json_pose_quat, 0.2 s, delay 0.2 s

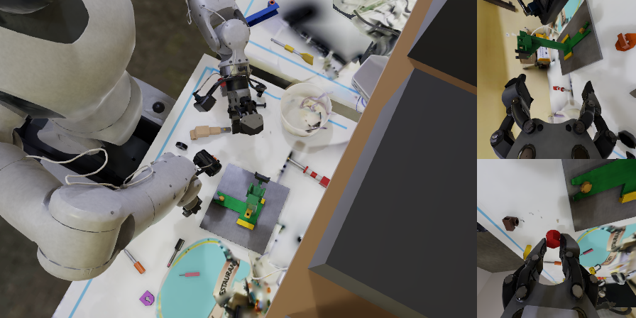R 290 -117 76, -1 0 -100, 96 -28 -1, 24. L 352 100 149, 53 -74 -42, -50 13 -86, 100. Camera 508 -254 1199, -13 26 -96, 90 44 0
{"right": {"position": [0.290, -0.117, 0.076], "rotation": [0.003, -0.800, -0.600, 0.002], "gripper": 0.024}, "left": {"position": [0.352, 0.100, 0.149], "rotation": [0.077, -0.385, 0.749, -0.533], "gripper": 0.100}}

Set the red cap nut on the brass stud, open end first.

{"right": {"position": [0.305, -0.110, 0.076], "rotation": [0.000, -0.701, -0.713, 0.000], "gripper": 0.000}}
